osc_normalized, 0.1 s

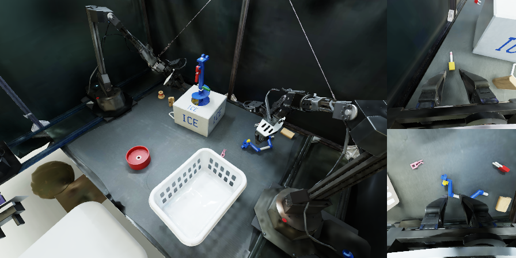R 205 -267 64, -4 20 -98, 99 -15 -7, 27. L 331 250 32, 33 -71 -62, -91 -42 0, 34. Camera -345 -354 654, 54 42 -73, 62 -79 0

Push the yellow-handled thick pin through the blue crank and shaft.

[0.000, 0.000, 0.000, 0.000, 0.000, 0.000, 0.07, 0.000, 0.000, 0.000, 0.000, 0.000, 0.000, -0.10]
